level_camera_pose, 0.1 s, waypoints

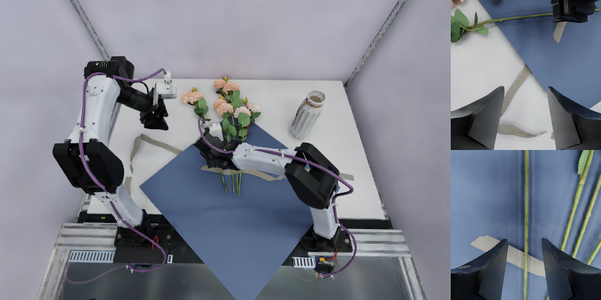R -38 799 409, -15 78 61, 96 -2 26, 41. L -206 614 459, 71 70 9, 14 -2 -99, 51. Camera 842, -1 87 49, 100 1 0
R491700352485578561596498526041 L449653365571570509514498401051

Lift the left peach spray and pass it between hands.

R491703352485578561597499525041 L449653365570571509515497401050
